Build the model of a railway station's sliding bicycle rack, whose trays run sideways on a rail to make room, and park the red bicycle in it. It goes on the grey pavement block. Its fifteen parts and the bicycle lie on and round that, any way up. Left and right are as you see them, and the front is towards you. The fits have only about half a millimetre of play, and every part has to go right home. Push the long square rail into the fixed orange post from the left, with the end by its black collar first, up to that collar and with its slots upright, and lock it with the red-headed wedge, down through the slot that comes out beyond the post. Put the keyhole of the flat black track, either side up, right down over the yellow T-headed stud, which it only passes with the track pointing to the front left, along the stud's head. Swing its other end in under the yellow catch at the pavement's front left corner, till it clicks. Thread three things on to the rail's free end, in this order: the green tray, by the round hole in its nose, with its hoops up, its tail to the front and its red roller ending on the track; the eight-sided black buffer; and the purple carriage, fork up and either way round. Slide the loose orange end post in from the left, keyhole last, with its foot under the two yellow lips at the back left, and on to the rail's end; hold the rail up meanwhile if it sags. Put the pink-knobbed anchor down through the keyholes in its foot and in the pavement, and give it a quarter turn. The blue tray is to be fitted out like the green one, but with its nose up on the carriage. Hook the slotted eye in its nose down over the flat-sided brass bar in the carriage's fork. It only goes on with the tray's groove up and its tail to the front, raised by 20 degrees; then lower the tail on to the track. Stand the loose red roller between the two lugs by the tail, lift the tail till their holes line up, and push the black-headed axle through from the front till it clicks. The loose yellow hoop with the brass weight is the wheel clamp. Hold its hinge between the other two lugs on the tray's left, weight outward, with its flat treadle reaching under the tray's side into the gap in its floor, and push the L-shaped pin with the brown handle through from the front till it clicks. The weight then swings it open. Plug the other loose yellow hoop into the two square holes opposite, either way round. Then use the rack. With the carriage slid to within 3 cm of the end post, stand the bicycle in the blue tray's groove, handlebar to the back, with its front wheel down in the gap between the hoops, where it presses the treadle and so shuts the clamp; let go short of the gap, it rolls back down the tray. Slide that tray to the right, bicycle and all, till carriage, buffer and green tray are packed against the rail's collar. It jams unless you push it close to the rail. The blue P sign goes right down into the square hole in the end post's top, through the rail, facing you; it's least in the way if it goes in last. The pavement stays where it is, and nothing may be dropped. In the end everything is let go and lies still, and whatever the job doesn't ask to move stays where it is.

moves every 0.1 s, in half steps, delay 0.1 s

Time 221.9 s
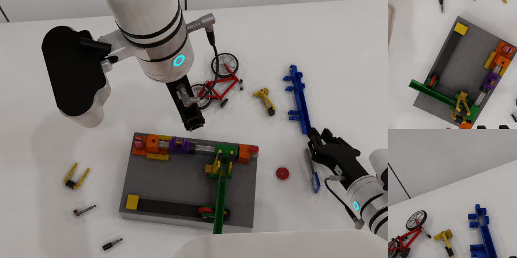C565 R555683332475545586593535509023e601610230 L497632314517598503464503593018e438547284

L502496502
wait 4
R495506528
R491510551
R487504549
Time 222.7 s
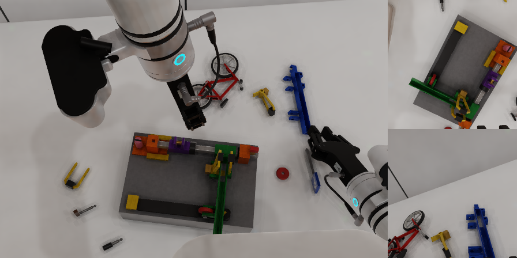C565 R555684337475545586594534509023e600610234 L497632314517598504464503593018e438547284

R486506539
R489510533
R489508529
R490506521
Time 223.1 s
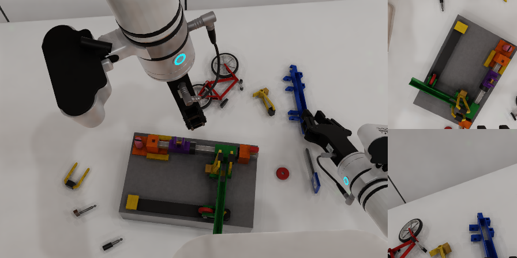C565 R553685344475545586593534509023e597612241 L497632314517598504464503593018e438547284

R492504517
R491506513
R491506511
R491506511
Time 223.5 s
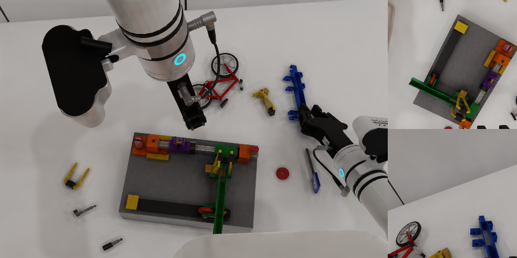C565 R552687347475545586593534509023e595612245 L497632314517598504464503593018e438547284

R493504511
R493504509500500500495
R493504507500500500495
R493502505500500502479e500496516
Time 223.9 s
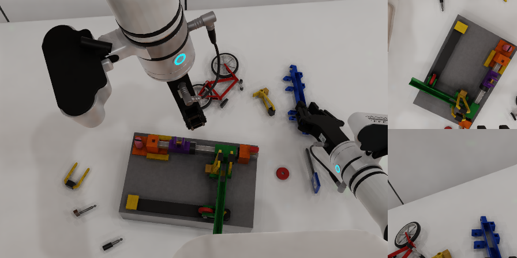C565 R552688349475545586594534509021e594612247 L497632314517598504464503593018e438547284

R496500502500500502481e503496514
R500500502500500500488
R502500500500500500488
R500500500500500500488
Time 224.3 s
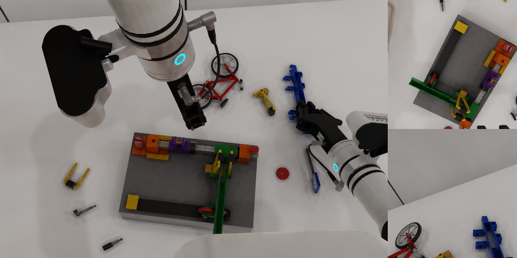C565 R551688350475545586593535509014e595611248 L497632314517598504464503593018e438547284

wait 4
R508470501498496498490
R518438502497492494490
R530436503495484489490
R528456497489476487490
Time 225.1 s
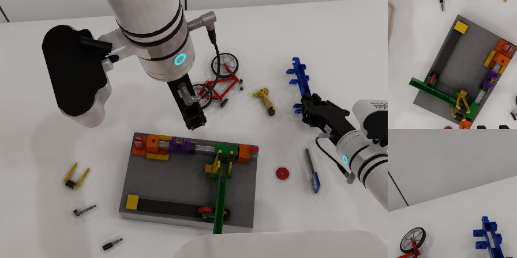C565 R553680350472547584594530515014e600608247 L497632314517598504464503593018e438547284

R514468497490470481490
R500468502492468481490
R486472499492466479490
R482474496494466479490
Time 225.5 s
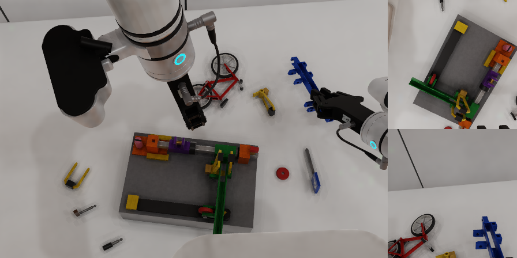C565 R554674349462558572592520533014e612593257 L497632314517598504464503593018e438547284

R476472496496466481490
R473476493494466483490
R469476491496464483490
R467474491498464484490
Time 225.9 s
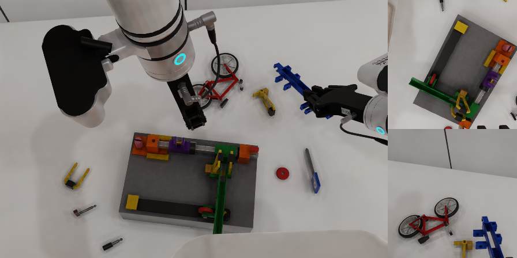C565 R548670346454566559583511554014e614578269 L497632314517598504464503593018e438547284

R465476484495464485490
R463474484495462487490
R467472485497462488490
R468472483499464490490
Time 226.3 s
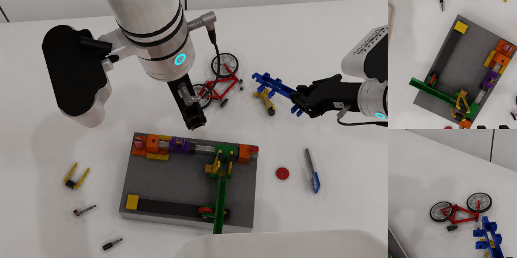C565 R541665342446573543567506574014e611570276 L497632314517598504464503593018e438547284

R468470481499462492490
R468470477499462492490e481472524
R468468477499464494490e479472526
R466464476496464496490
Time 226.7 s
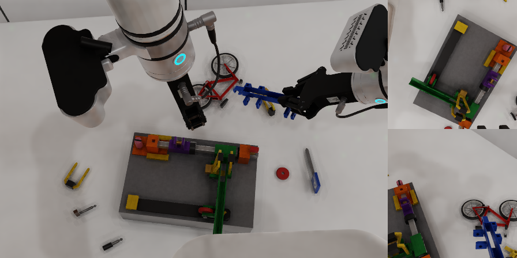C565 R534660337441577526544503590014e608565281 L497632314517598504464503593018e438547284

R468464475498462496490
R465466470498462498490
R461468468498462500490
R457466467500462502490
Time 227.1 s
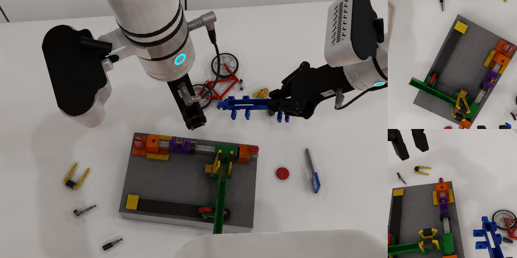C565 R526652330438579506514503599014e603562286 L497632314517598504464503593018e438547284

R453468465500462504490
R450470463498462504490
R444474462498464504490
R441478464499466506490
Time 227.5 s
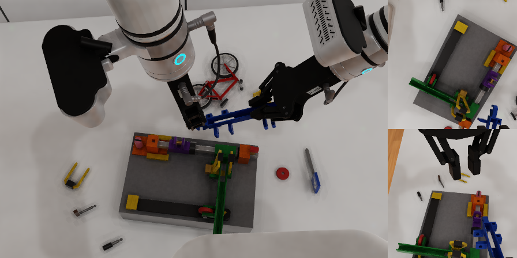C565 R517646323437577488486504599014e595563290 L497632314517598504464503593018e438547284

R458488474500476504490
R466496482498486502490
R465500486500488502490
R467502485500488502490
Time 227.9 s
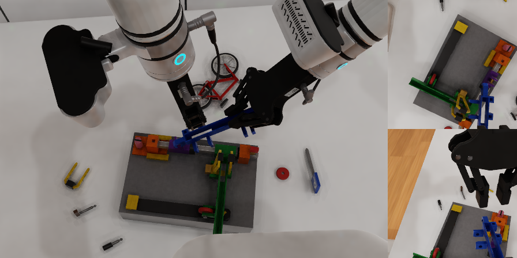C565 R510645319438576480474504596014e589564293 L497632314517598504464503593018e438547284

R473502487500492502490
R479502492500494502490
R483500494500494502490
R484500494
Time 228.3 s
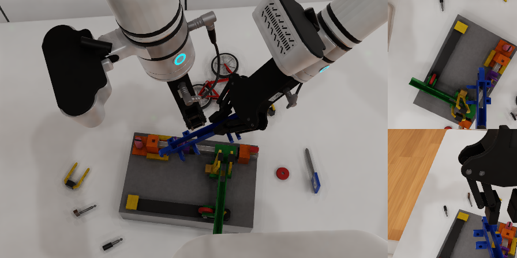C565 R504645317438575476468504595014e584566295 L497632314517598504464503593018e438547284

R484500494500496502490
R484500494500494502490
R484500494
R490500495
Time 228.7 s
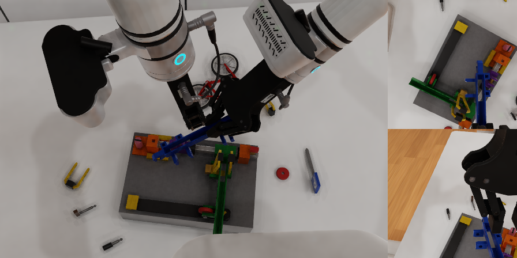C565 R502645316438574474465503594014e582567295 L497632314517598504464503593018e438547284

hold
hold
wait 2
L498530498
L494554495
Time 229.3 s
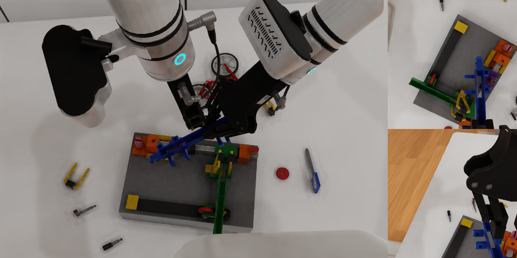C565 R501645315438574474465503593014e581567295 L498633315518598505464502593018e437548284

L491556489
L497544492
L501538494
L501536492
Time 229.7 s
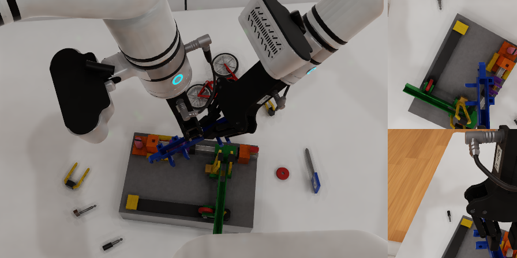C565 R501645315438574474465503593014e581567295 L497641314518598505464502593018e436551284

L501526492
L501522494e506500501
L502520496e508498501
L502516498
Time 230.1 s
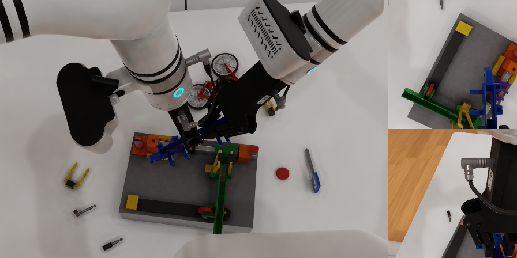C565 R501645315438574474465503593014e581567295 L497646313518598504464503593018e437553285

L504516498
L502516498
L500514498
L500514498
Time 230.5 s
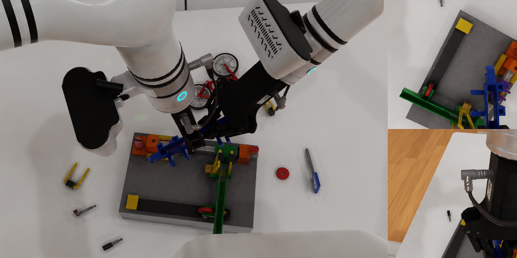C565 R501645315438574474465503593014e581567295 L497648314518598504464502593018e438554285

L500510496498500500482
L498506496498500500481
L498504498500500500487e504494500
L498504498500500502487e504492500
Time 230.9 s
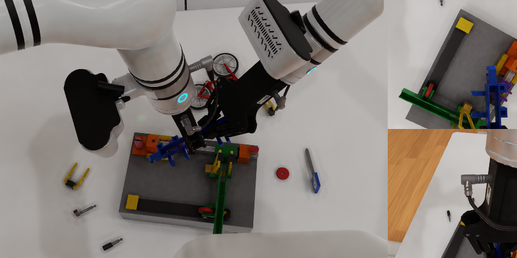C565 R501645315438574474465503593014e581567295 L498650314518598504464503593014e438555285

L496502498500500502487
L496502498
L498504498
L498502498
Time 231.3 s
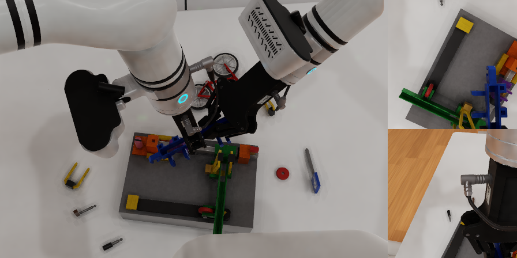C565 R501645315438574474465503593014e581567295 L498650314518598504464503593014e438554285

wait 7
R498498502500498500514
R498498502500498500508
R498498502502500500505
R502504498 L508496505
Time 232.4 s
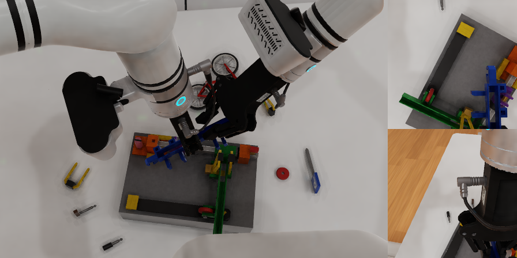C565 R501645315438574474464503593021e580567296 L496650313516599503464503593014e438554285

R506504501 L506498503
R504504500 L504498502
R519480506
R539456514
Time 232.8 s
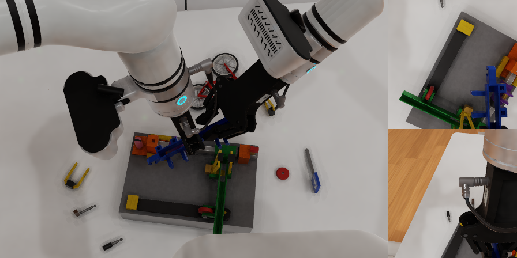C565 R502644315438574474464503593021e581566295 L497650313517598504464503593014e438554285

R529466513
R533474513
R549470511500502498500
R560466520500506498500
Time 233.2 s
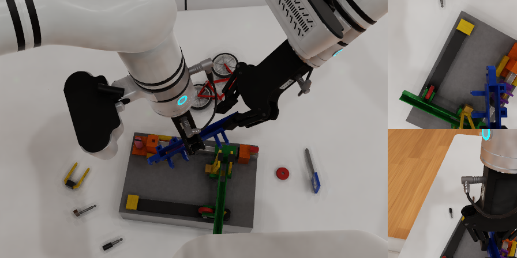C565 R509638318438574474464503593021e585562295 L497650313517598504464503593014e438554285

R562480520501508494500 L498502500500512502490
R566494523501510492500 L498502498500522502490e510492501
R566500523503510492500 L499504494500522502490e510492501
R553524528503516488500 L498504496502524504490
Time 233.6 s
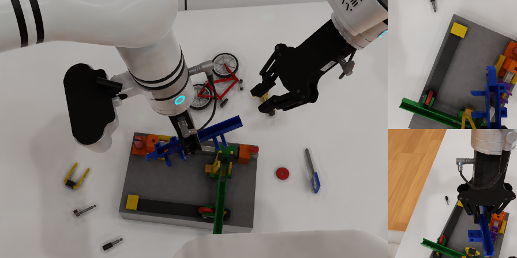C565 R523634323440577479471504596021e591558293 L497650313517599502476502597014e439554285

R539546532504522484500 L494504495502528504490
R527546527503518486500 L497504492500524504490
R515550526505518488500 L499504494500522502490
R507562529505520486500 L499504494500524502490
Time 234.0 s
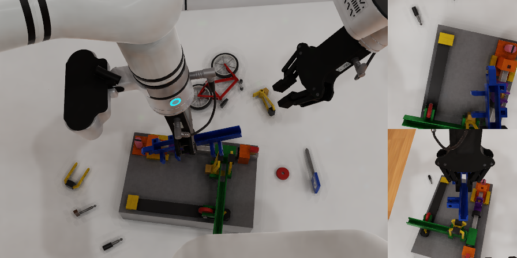C565 R529644329446583489486503599021e593559292 L496651313515599500495500600014e441554286

R504560522505518488500 L499504494498522502490
R482556514505514492500 L499506492498522502490
R467558511503512492500 L499506492500524502490
R459558506503510494500 L497506492500524502490
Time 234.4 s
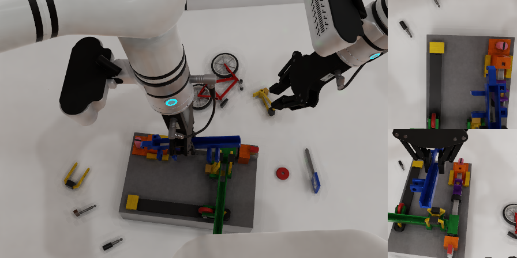C565 R529655333451587498497501600021e592561292 L495651312513599498510501599014e442555286

R447550505502506496500 L497504494500524502490
R442548498502502496500 L497504494498524502490
R440542498502502498500 L499506494498524502490
R464524498 L501504494500512502490
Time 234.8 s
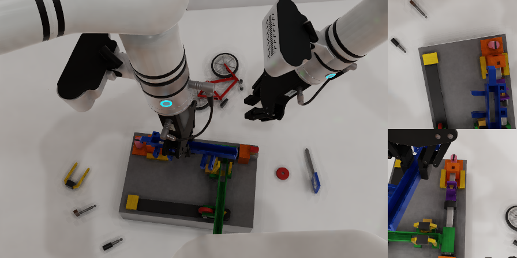C565 R518666334454589501503500600021e584566294 L494652311511599495531501595014e443556286

R486506499 L501504492500518502490
L497504492500534502490
Re504510496 L495506491498536502490
Re504510496 L497506492498536502490
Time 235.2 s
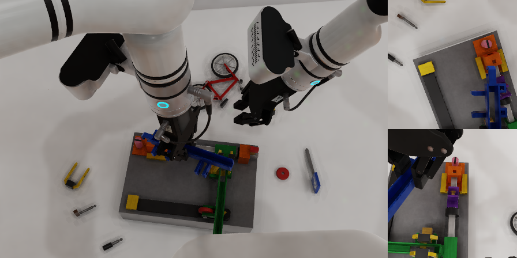C565 R516667334454589502503499600021e582568295 L493653310509599493549502587014e444557286

R498502496 L497506492498536500490
L499504492498536500490
L497506492496536502490
L497506492496536502490
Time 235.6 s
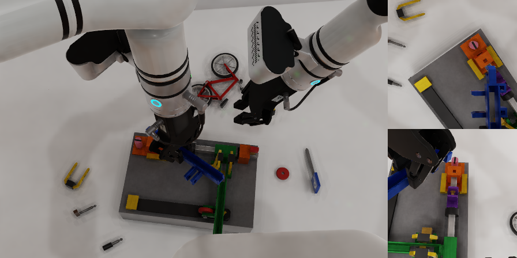C565 R516667334454589502503499600021e582569295 L492654309506599489571503570014e446559286

L499506490496536500490
L497506490496536498490
L497506492496536498490
L495506491496534500490
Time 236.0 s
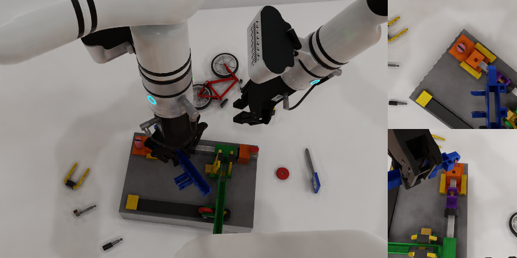C565 R516667334454589502503499600021e583569294 L491655308504599486588503547014e449560286

L497506490496534500490
L497506492496536498490
L497506492496536498490
L495506491496536500490
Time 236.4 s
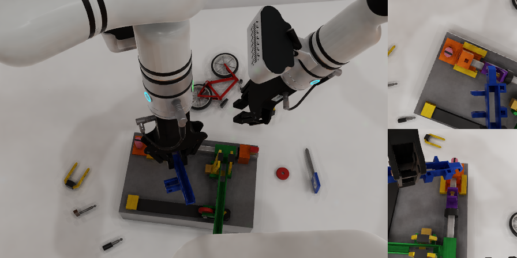C565 R516667334454589502503500600021e583569294 L490656307502599483597502526014e451562286

L497504492494536497490
L497504492494536497490
L497510492496530498490
L499516492496524498490
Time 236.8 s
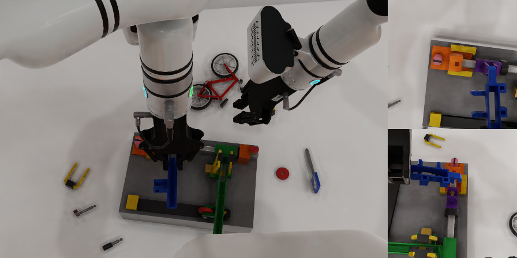C565 R516667334454589502503500600021e583569294 L489657306499598480600501499014e454563286

L498514496496518500490e514520497
L498516496498508502490
L501518494
L500516496
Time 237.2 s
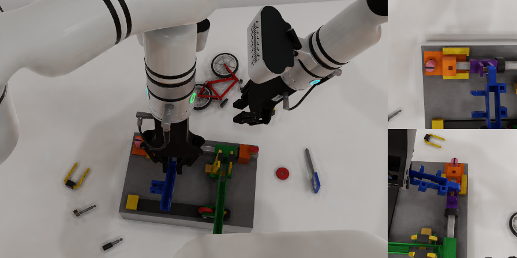C565 R516667334454589502503500600021e583569294 L489660305498598479599500489014e456566286

L498512498
L498508496
L498504498
L498504498
